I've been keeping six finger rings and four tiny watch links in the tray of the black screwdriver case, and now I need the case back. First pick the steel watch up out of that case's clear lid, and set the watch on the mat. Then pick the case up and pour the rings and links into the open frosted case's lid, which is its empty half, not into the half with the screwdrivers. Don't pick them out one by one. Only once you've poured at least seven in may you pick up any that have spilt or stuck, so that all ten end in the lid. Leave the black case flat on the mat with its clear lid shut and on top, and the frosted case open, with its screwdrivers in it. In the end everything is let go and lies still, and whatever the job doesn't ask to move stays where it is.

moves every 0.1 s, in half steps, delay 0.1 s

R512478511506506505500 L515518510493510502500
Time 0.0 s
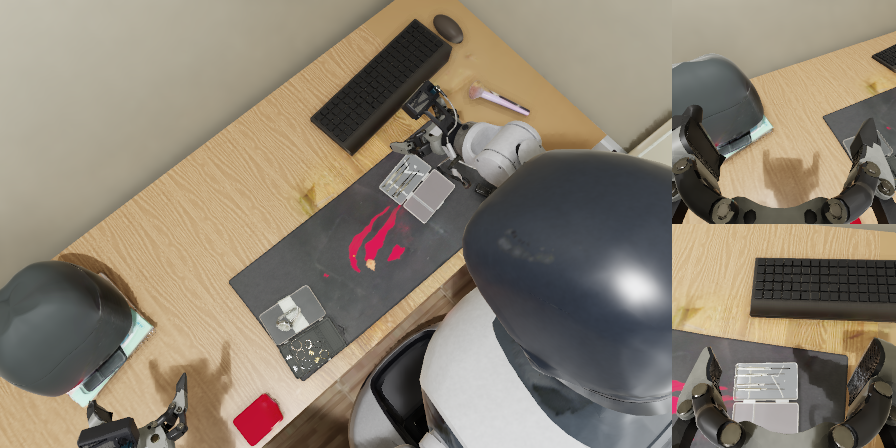C574 R532763379438558553566501575121e621757294 L421723252472523593596502528121e504747183

R526456522512512508500 L531538519486520504500
R533448526515516510500 L540552524480526504500e492470445
R531448525515516510500 L541556525479528503500e485456426
R522466514509510505500 L531546516483520501500
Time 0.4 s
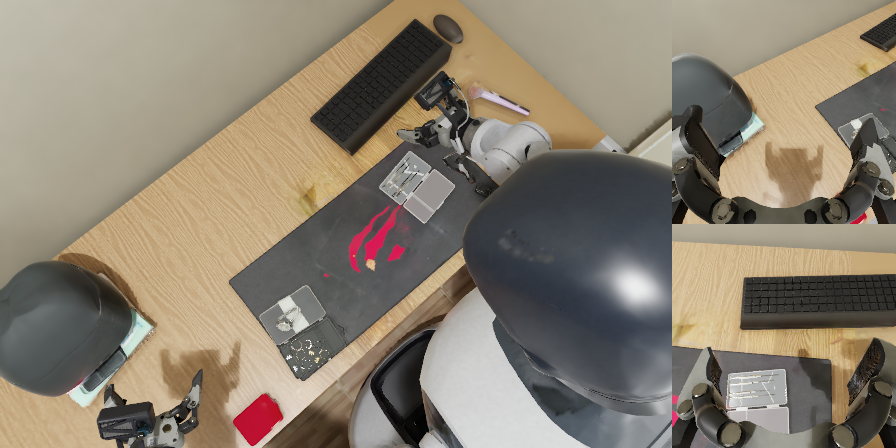C574 R536755384440550563572499570121e622757292 L427729256485530594599507514121e503743177

R522464514509510505500 L531546516483520501500
R528456522512514508500 L538552523480526504500
R522464517509510508500 L532548515482522503500e465424430
R522466517509510508500 L535550515480522501500e461432453
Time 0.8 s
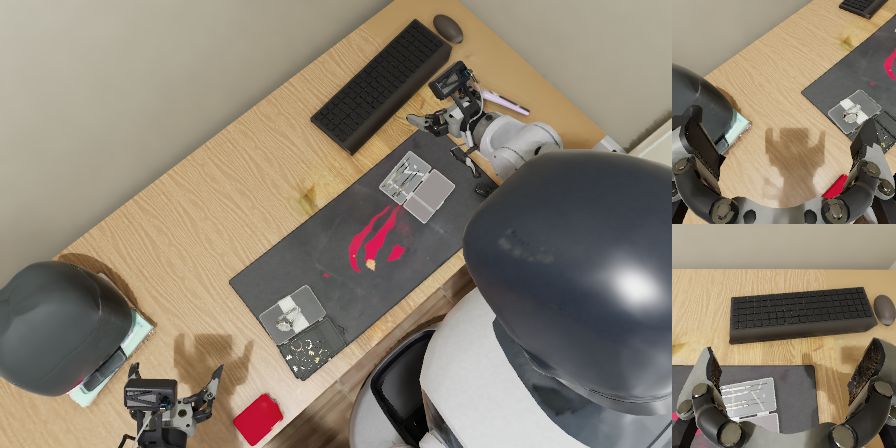C574 R541747387443543571577497564121e623757291 L433737260498540592599510497121e498731163

R528456522513514509500 L540556519479526503500
R521464516510510506500 L532544515485520502500
R522466514510510506500 L532544515485520502500
R530456521512514508500 L540550521480526504500e443448495
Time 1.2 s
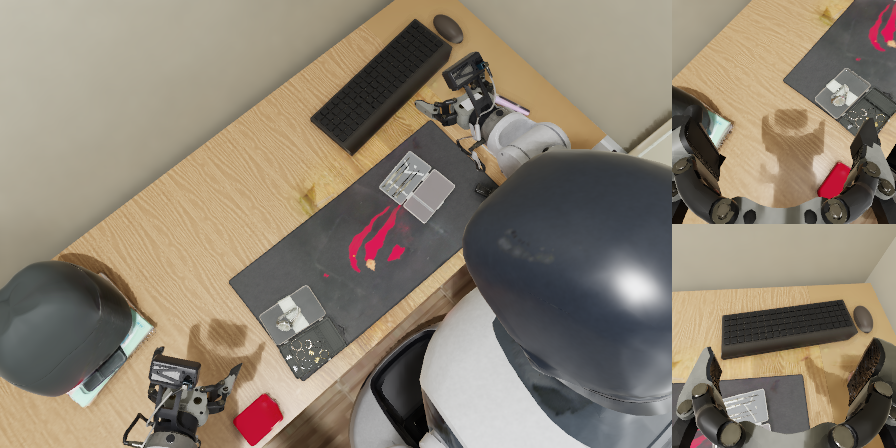C574 R545740391447534578582497557121e623757290 L440746264511550586598512481121e490721157

R524466515508510507500 L531540516483520504500e449450495
R522462517509510508500 L529542515483520504500
R527450524513514509500 L538552520480526504500
R521460518512512508500 L530536518485520502500e444452512
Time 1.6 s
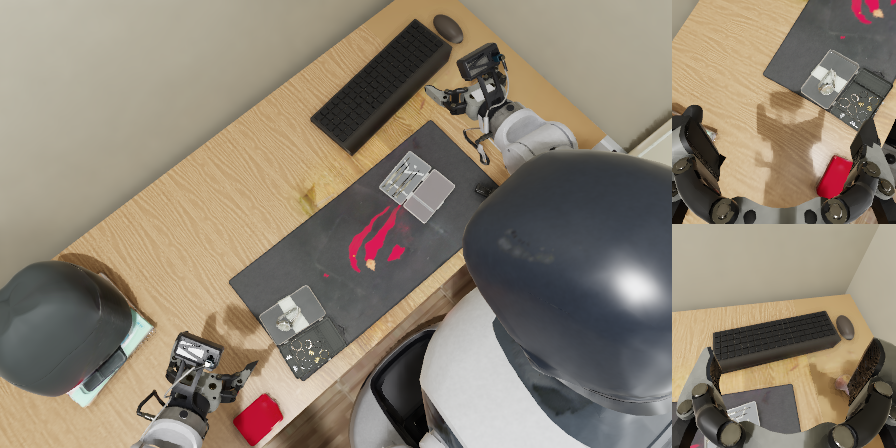C574 R550732395452526584586497550121e622757289 L447755268522561576593511464121e480712158

R520460517512510508500 L528536516486520504500e436436519
R527452521513512509500 L535552517479528506500
R522460517510510506500 L528540514483520504500
R522460517510512506500 L524536515485520505500
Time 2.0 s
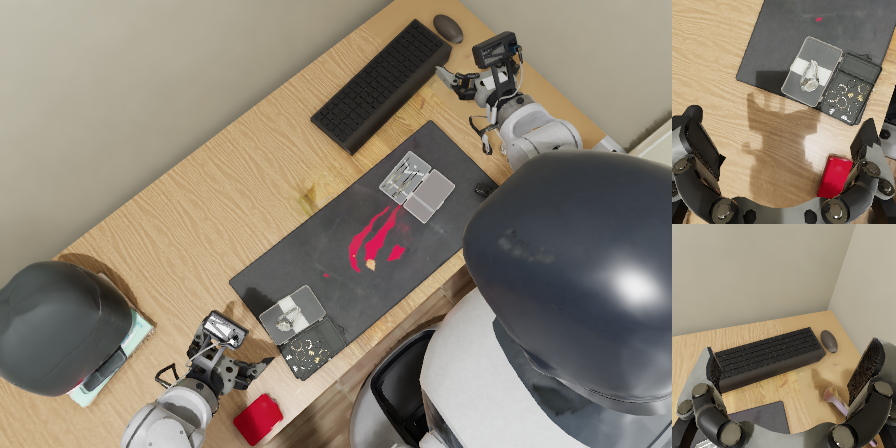C574 R555724399458517589590497543121e620757289 L454763271532569565585508449121e468702163

R528452522513514509500 L534548522482526505500e457510553
R521460516511510509500 L524532518488520505500e469512542
R521464516509510508500 L526530525489520504500
R524460518510510506500 L533544523482526505500
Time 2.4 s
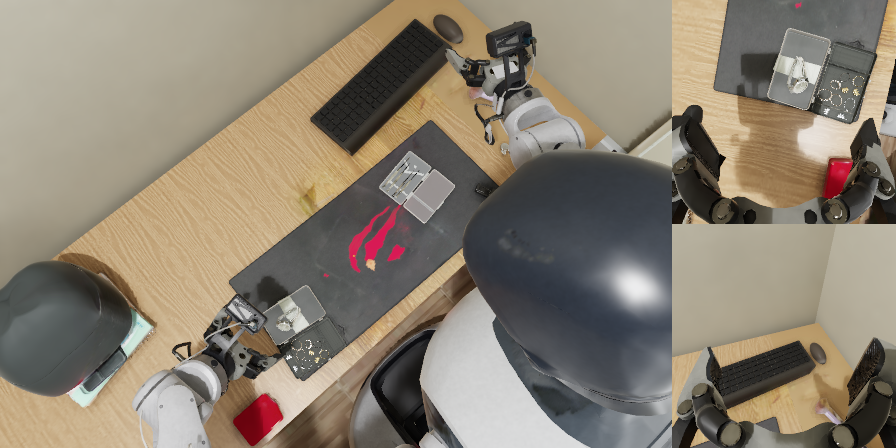C574 R559717402464508593593499536121e618758291 L459771274538577551577504436121e461702171

R519468514509508505500 L530528529490518502500
R510486506503504503500 L518524519490516505500
R502496501 L521530516489518504500
L521526516489516504500
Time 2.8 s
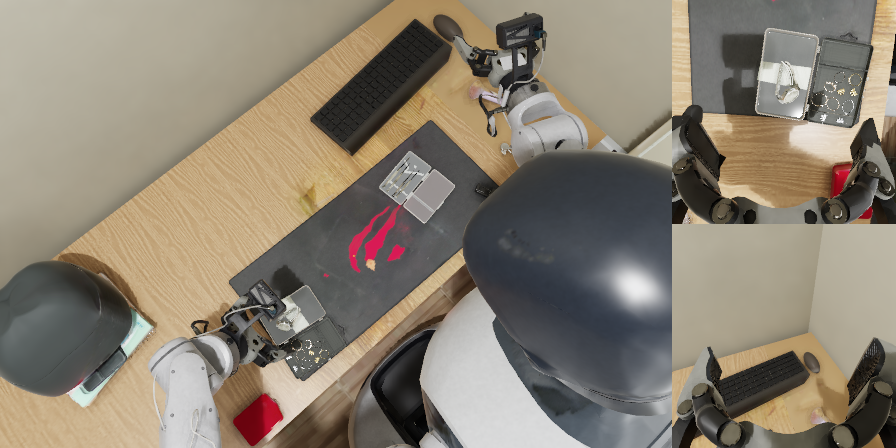C574 R562712404468503595595500532121e617758292 L465778278543582538567499426121e456706180

L514520515490512505500
L511514509493508502500
L509510508496508502500e485488527
L505510507496508502500
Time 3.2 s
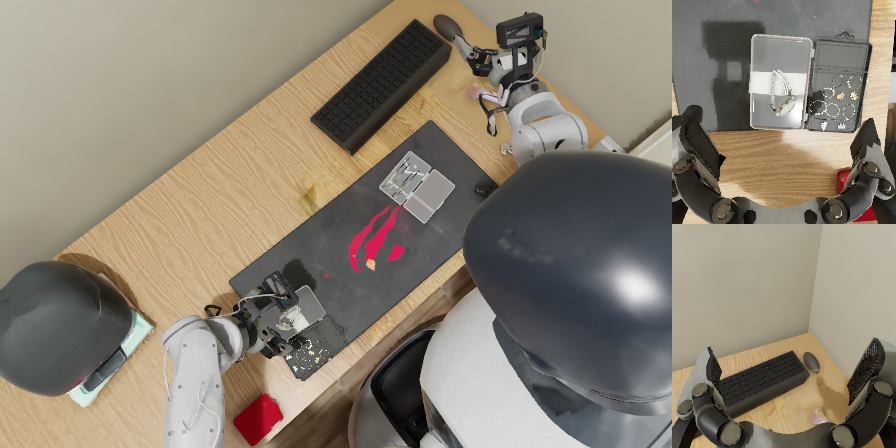C574 R562712404468503595595500532121e617758292 L469782280545585529560496420121e452705188

L505510507496506502500
L505510507496504502500
L509510505497506500500
L508510507497506500500
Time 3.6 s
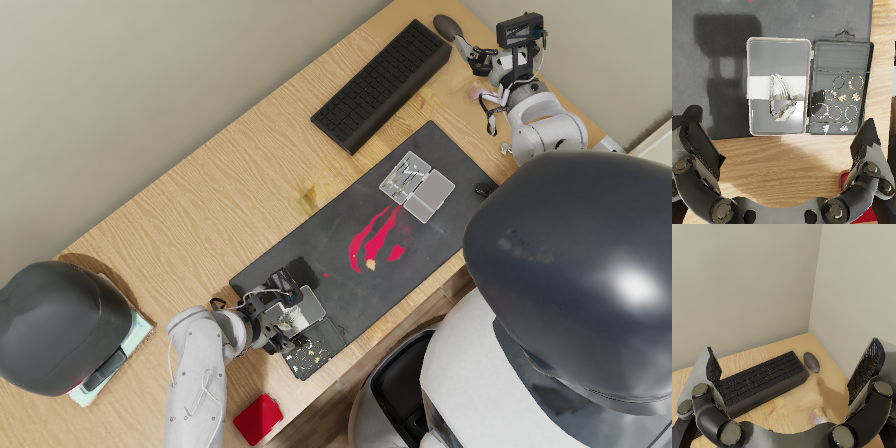C574 R562712404468504595595501532121e617758292 L470784281545586525557494418121e450704192

L503510503496506502500
L502504501
hold
hold
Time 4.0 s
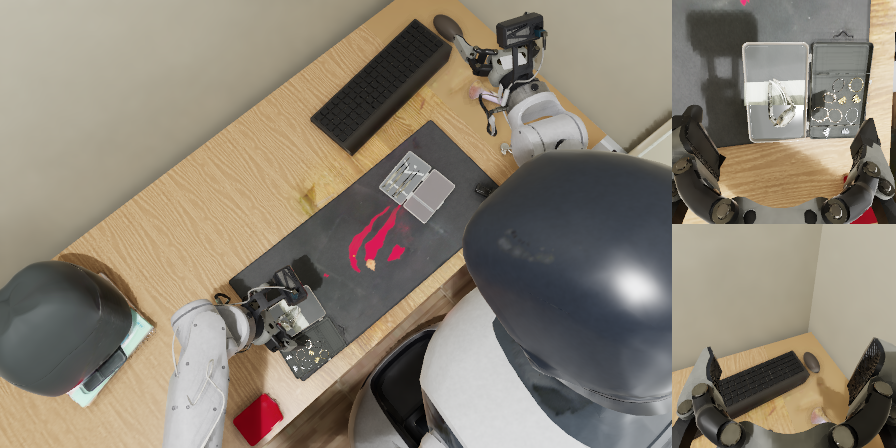C574 R562712404468504595595501532121e617758292 L471785282545586522555493416121e449703195

hold
hold
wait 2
L503512500500500500460
L506524500500502500460
